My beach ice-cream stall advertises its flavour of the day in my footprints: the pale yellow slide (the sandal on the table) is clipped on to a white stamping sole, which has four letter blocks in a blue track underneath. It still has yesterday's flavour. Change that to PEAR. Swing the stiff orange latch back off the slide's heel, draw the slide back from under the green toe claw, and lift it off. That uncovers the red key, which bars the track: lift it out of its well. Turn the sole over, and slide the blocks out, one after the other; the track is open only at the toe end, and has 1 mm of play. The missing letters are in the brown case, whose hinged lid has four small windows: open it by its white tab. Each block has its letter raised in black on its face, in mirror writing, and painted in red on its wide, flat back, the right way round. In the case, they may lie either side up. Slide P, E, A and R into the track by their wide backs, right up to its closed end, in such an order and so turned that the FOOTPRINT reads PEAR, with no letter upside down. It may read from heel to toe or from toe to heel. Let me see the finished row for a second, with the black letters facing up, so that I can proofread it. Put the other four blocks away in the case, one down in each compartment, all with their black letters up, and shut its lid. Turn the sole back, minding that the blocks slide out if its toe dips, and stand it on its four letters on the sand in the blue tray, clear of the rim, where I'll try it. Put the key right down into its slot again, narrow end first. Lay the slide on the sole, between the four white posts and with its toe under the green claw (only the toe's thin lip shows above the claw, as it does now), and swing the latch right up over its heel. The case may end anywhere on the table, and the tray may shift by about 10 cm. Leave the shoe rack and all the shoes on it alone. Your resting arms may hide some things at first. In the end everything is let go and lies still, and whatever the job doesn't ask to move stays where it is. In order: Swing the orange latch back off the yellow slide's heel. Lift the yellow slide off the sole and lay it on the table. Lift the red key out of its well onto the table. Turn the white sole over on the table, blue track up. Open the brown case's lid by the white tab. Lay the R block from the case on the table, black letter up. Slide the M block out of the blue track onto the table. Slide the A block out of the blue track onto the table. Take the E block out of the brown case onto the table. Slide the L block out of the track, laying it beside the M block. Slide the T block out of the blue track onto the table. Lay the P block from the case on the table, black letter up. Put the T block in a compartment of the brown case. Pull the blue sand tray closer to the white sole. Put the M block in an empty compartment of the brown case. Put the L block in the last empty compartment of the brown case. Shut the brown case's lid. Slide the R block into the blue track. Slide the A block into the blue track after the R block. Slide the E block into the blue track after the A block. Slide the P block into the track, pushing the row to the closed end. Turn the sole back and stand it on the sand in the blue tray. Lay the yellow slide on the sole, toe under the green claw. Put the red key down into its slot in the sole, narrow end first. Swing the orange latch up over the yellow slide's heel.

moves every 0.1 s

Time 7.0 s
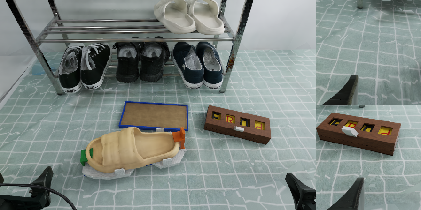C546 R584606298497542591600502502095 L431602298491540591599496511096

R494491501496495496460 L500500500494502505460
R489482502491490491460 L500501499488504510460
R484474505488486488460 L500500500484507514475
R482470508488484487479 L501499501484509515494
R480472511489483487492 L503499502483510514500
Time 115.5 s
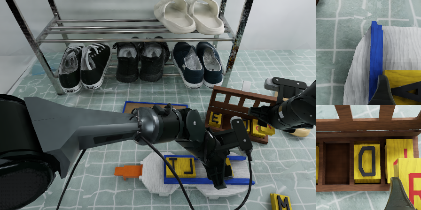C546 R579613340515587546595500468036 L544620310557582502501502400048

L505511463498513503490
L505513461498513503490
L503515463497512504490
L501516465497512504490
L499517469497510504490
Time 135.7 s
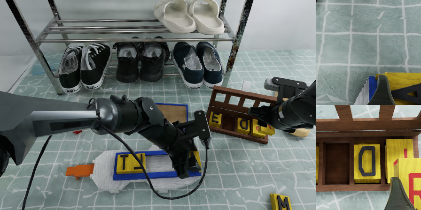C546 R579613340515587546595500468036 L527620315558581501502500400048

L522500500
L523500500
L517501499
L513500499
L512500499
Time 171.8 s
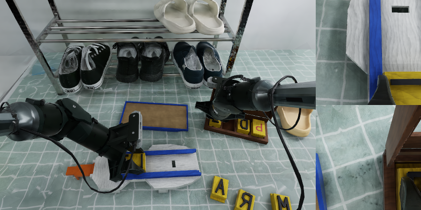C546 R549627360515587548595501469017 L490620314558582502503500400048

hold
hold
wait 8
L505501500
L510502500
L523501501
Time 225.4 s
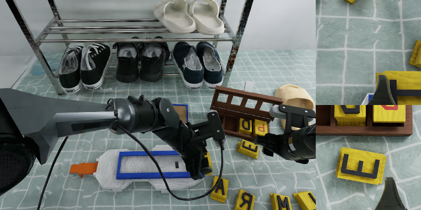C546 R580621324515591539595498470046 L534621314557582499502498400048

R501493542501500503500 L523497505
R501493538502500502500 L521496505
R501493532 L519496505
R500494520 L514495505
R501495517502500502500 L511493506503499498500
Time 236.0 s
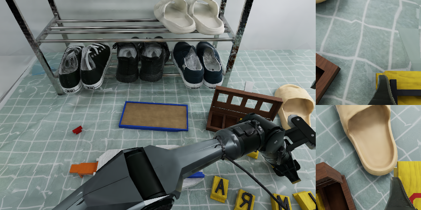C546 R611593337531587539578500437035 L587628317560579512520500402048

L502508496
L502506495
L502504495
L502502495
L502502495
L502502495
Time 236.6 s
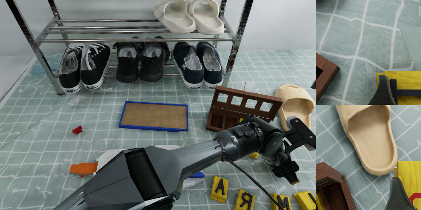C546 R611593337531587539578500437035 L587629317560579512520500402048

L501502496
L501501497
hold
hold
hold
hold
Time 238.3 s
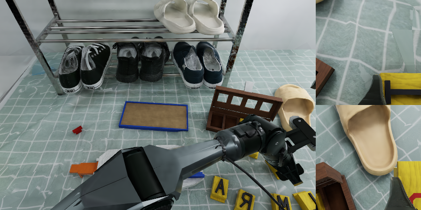C546 R611593337531587539578500437035 L587625316561579511520499402058

L487476510493492500500
L478483516488487501500
L471486518484483501500
L467487519482481501500
L467488516481481500500
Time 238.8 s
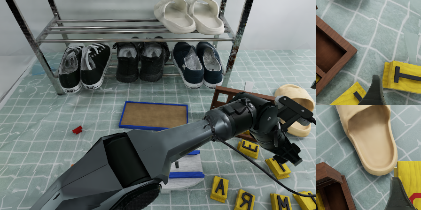C546 R611593337531587539578500437035 L579616322560579510537484409058

L468488513481481500500
L469488510481482500500
L469487509481482500500
L468487508481482499500
L467487507481482499500
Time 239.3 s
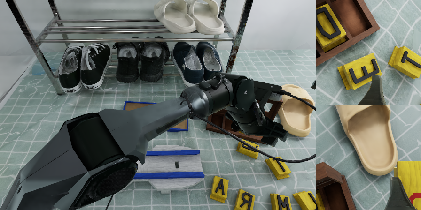C546 R611593337531587539578500437035 L568609326560580506558463427058

L467488505481482499500
L467488505481482499500
L467488503481482499500
L468488502481482499500
L468488500481482499500
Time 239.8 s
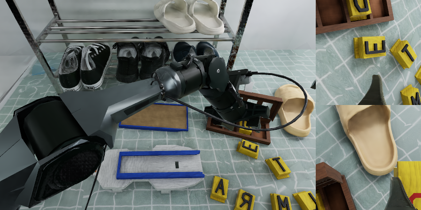C546 R611593337531587539578500437035 L555602328561579502572446455058

L468488498480482499500
L468488497480482499500
L469488496481482499500
L470489495481482499500
L470489493481483498500
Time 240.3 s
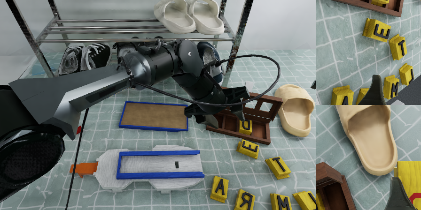C546 R611593337531587539578500437035 L543595328563578500577437489058

L470490492480483498500
L471490491480483498500
L472491490480483497500
L472492489480483497500
L473492488480483497500
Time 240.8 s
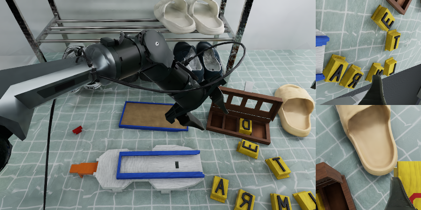C546 R611593337531587539578500437035 L532590325567574497572435524058

L474492487480483497500
L474492487480483497500
L474493487480483497500
R485500495499497505490 L477494487481485497500
R470500490498495511490 L479496487483486497500
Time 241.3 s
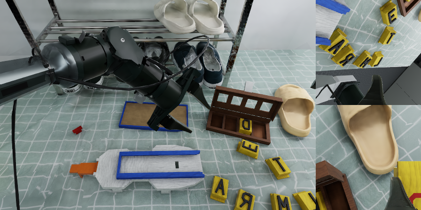C546 R609592336528588539579502438035 L522585321572570498559441555058

R464500488497493513490 L483497488485489497500
R459502485496492515490 L484497488485489497500
R456502484495491515490 L483497488485489497500
R460502485496492514490 L485498489486490497500
R459503484495492514490 L485498488485490497500
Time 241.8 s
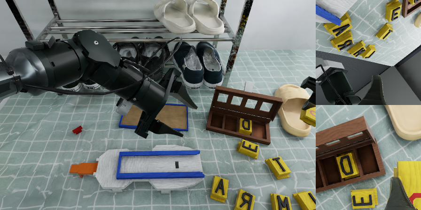C546 R594591332506592539582517445035 L516583318575566499546449573058

R457503483495491515490 L485498487485489497500
R460503484495492514490 L486499488486490497500
R459503483496492515490 L486499487485489497500
R457503482496491516490 L486499487484489496500
R460502483496492515490 L488499488485490496500
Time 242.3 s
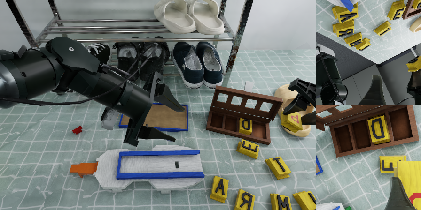C546 R579590327484592535582532452035 L510581314578562501531460586058

R459502483495492515490 L488500487485490496500
R457501482495491516490 L488500486485489495500
R460502483495492514490 L489500487486490496500
R459501482496491515490 L489500487486490495500
R457501481496491516490 L489499486485490495500
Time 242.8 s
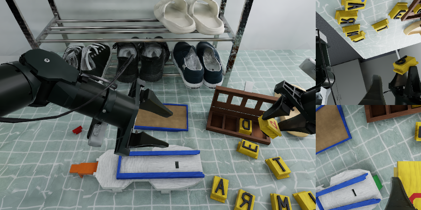C546 R565589322465589530578546458035 L506581310581558504516472595058

R461501483496492514490 L490500487486491495500
R459501482495492515490 L491500487485490495500
R457500481495491516490 L490500486484490494500
R460500482495492515490 L491500487485491494500
R459500482495492515490 L492501487485491494500
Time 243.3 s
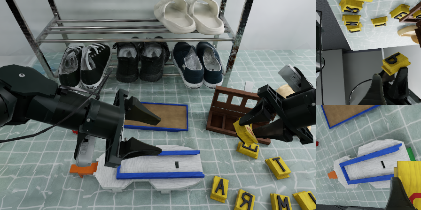C546 R548588317443579522570561464035 L501580306584553508497489599058

R458500481495491516490 L492501486485490493500
R462501483496492514490 L493501487486491494500
R461501484496492515490 L493501487486491493500
R459502484495492516490 L493501487485490493500
R463503486495493514490 L494501488486491493500
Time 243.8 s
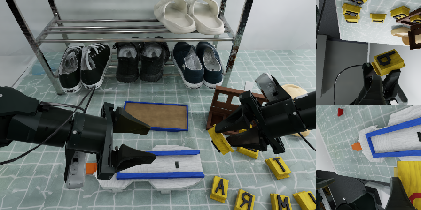C546 R532586310425565512560574469035 L497580302587548514482505598058

R462502486495493515490 L494502488486491493500
R460502485495493515490 L493502488485490492500
R463502486495494514490 L494502488486491492500
R464502486495494514490 L495502488487492492500
R466502486496494513490 L496502489488493492500
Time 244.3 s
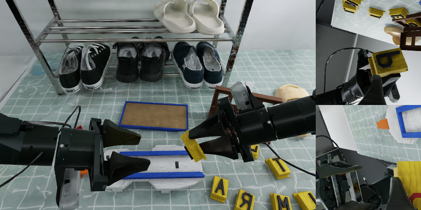C546 R517585306413549503546584472035 L494581298588543520469521593058

R469502487496494512490 L497501490488493493500
R474503489496495509490 L498501491489494494500
R479503491496496508490 L498501493491496495500
R483504491496496506490 L498501495492497495500
R486504492497497505490 L499501495493498496500
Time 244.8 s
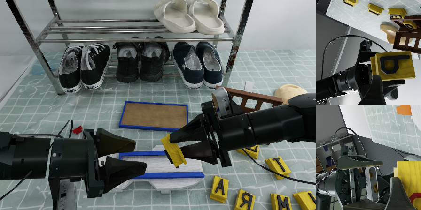C546 R508584303408538498537589473035 L492582296588540524462531587058

R488504491497497504490 L500500494494499496500
R489504491496497504490 L500500494494499496500
R489505491496497504490 L500501495494499496500
R489505491496497504490 L501501495494499496500
R490504491497496504490 L501500495495499497500
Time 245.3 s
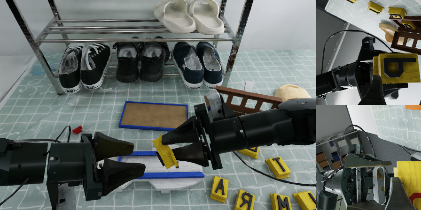C546 R505584302406534497534590473035 L492582296589538526460535585058

R494504492497497502490 L501500495496500497500
R496504493497497501490 L501500497496501498500
R497504493497497501490 L501500497496501498500
R497504493497498501490 L501500497497501498500
R497503493497498501490 L501500497497501498500
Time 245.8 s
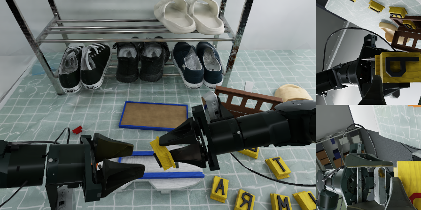C546 R503585302406533495533590472035 L492582295589538526460537584058

R498503494497498501490 L501500498497501499500
R499502496
R500501498
hold
hold
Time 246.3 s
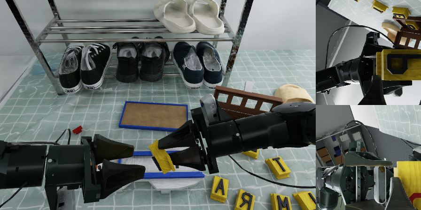C546 R503585300405532493532590471035 L492582294590537525461539584058

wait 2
L507504502500501500506
L513508504500501501506
L511507505
L511507508
L511506508501500500500
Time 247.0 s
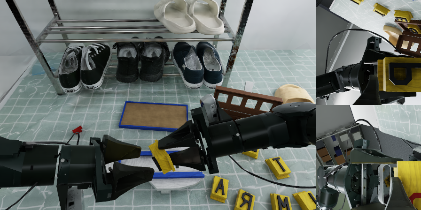C546 R503585300405532493532590471035 L496584295590538523462540584064

L511506507
L509504506
L508503506
L507503506
L508504506501500501500
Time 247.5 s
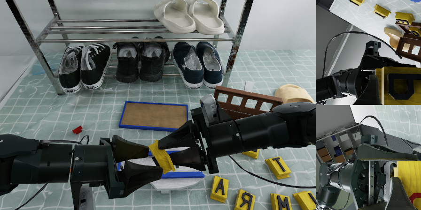C546 R503585300405532493532590471035 L499587296590538521463541584064

L508504505
L506503504
L504502504
L502501503
L501500503
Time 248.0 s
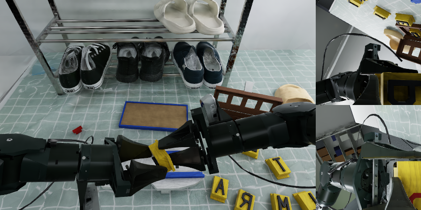C546 R503585300405532493532590471035 L501588297590539521463541584064

L501500503
L501500502
L501500502
hold
L500500501500500500467
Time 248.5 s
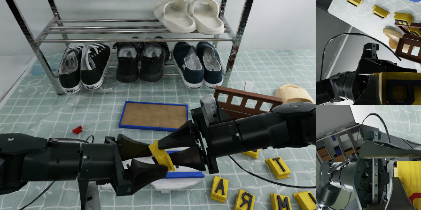C546 R503585300405532493532590471035 L501588297590539522463540584057

L500500500500500500467
L500500500500500500481
L499500501500500500484
L499500501500500500484
L499500501500500500484
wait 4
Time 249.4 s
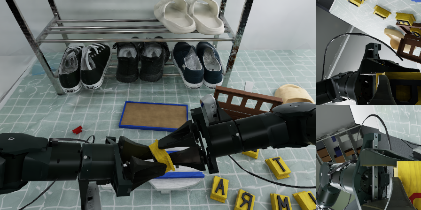C546 R503585301405532493532590470035 L501588297590538521463540584048

R500500499501500500514
R500500499501500500513
R500500500501500500510
hold
L501500498
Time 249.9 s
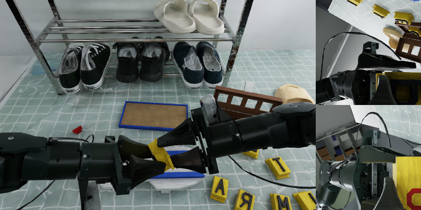C546 R503585300405531492532590471047 L501588298590538522463540584048

L501500498
hold
hold
R511499502501501498500
R521498504502501497500
R532506505505501491500 L491498498504502502490
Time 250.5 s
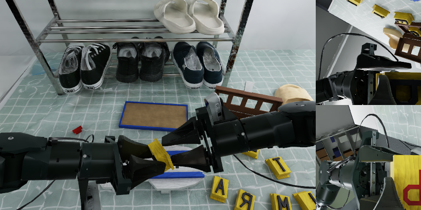C546 R506585301406533494534590473047 L501588298590539522463539584048

R538514505508500486500 L482495496508504503490
R531515503507499487500 L482493495508504503490
R532517503508499486500 L489496495511506504490
R536519504509500484500 L495500498513508505490
R531516504508500486500 L497501500512507504490
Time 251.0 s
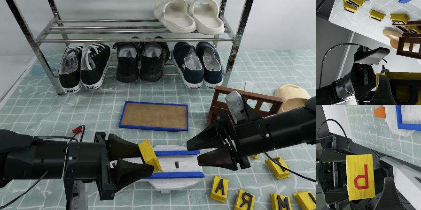C546 R520590302414550498550585484047 L496587297589541521467526591047

R533518505509500485500 L498501501514508505490
R537519507510501484500 L498503502514508506490
R533517507509502486500 L498503502512507505490
R535518508510501485500 L498504503513507505490
R538519508512501483500 L497504503514508505490
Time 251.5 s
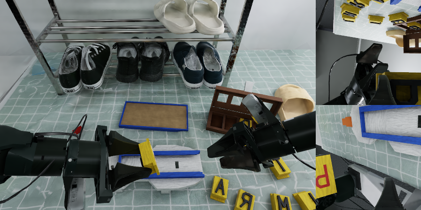C546 R531596303423564503563577492047 L495588298588543520474509596047

R533516508510501486500 L498503503512507505490
R535517508511501485500 L498503503513507505490
R538519509512501483500 L498504503514508506490
R534516508510501485500 L497504503512507505490
R536517509511501484500 L497504503513508505490
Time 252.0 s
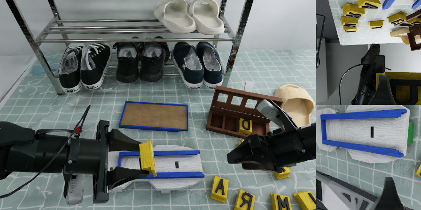C546 R545603305438578513579562503047 L495589299587546518486489598047

R539517510512501483500 L496505504514508506490
R534515509510501486500 L497504503512507505490
R537516510511501485500 L497504503513508505490
R540517510512500483500 L497504504514509506490
R535514509511500485500 L497504504512508505490
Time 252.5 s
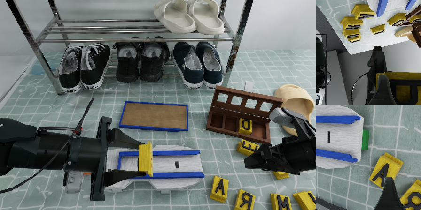C546 R558610306454586523589545511047 L494591300586549517498471596047

R537514509511501484500 L497504503513508505490
R540515510512501483500 L496504503514509505490
R536513509511501485500 L497503503512508505490
R538513509512500484500 L496504504513508505490
R541514510513500483500 L496504503514509505490
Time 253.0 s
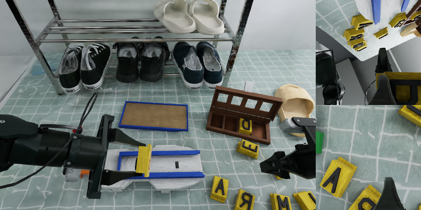C546 R571616308471589534595525516047 L493592301584552516511455589047

R535512509511501485500 L497504503512508505490
R537513509511501484500 L497504503512509505490
R541514509512501483500 L496504504513510505490
R536511508510501485500 L496504503512508505490
R523506507507501491500 L496504503513510505490
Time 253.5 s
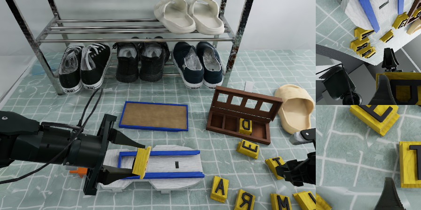C546 R583621310488588547598503520047 L491594302583554515524442578047

R512502505503502496500 L496505503515511506490
R507502503 L495505504517513507490
R506502502 L495505504518514507490
R506502502 L494506505518514507490
R505502502 L494506505518514507490
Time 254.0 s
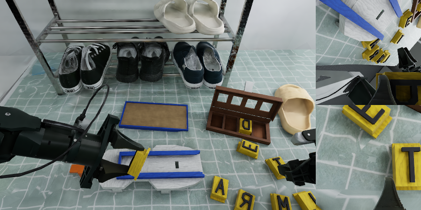C546 R585621310489587548598501519047 L490596303580558513542429557047

R504501502 L494506504517514507490
R503500501 L494505504517515506490
L494506504517515506490
L494506504517516506490
L494505504517516507490
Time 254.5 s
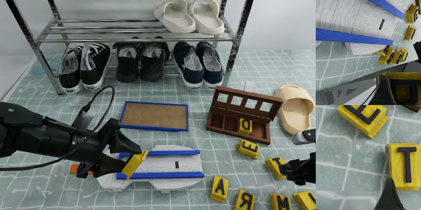C546 R586622311490587548598501518047 L488598305577562511557424529047

L494505503517516507490
L494505503517516506490
L493506504516516506490
L493506504516516506490
L493505504516516506490
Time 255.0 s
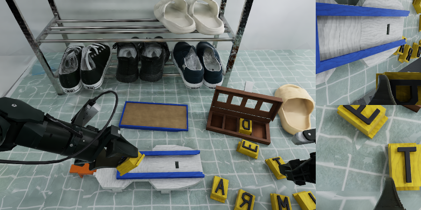C546 R586622311490587548598501518047 L485600306574567509567426499047

L493505503516517506490
L493505503516517506490
L493505503515517506490
L493505503515517506490
L493505503515517505490
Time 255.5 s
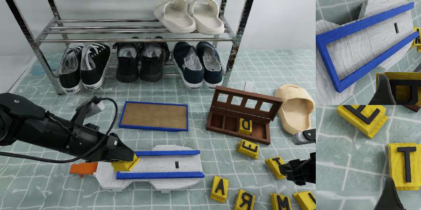C546 R586622311490587548598501518047 L483602308570571508569435468047

L493505503515518505490
L493506503515518505490
L493505503515518506490
L492505503514518506490
L492505504514518505490
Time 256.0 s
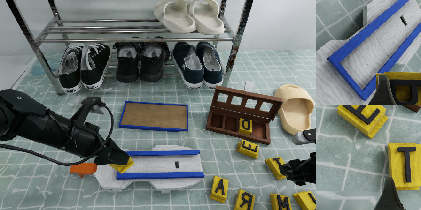C546 R586622311491587548598501518047 L480604309567574506563448442047

L492506503514518505490
L492506503514518505490
L492505503513518505490
L492505503513519505490
L492505503513519505490
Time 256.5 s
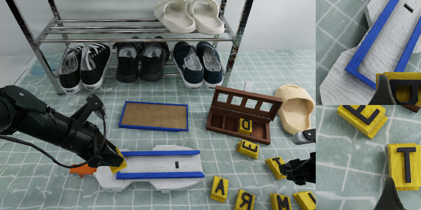C546 R586622311491587548598501518047 L477606311563578504548465420047

L492505503513519505490
L492505503512519505490
L491505503512519504490
L491505502511519504490
L492505502511518504490
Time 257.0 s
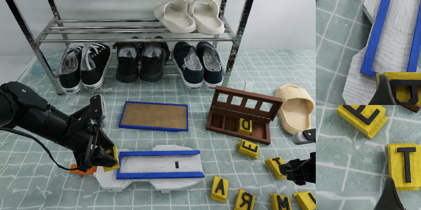C546 R586622311491587548598501518047 L474609312558581502525485404047

L494504501508513503490
L494504501508513503490
L493504502508515503490
L494503502507513503490
L495503501505509502490
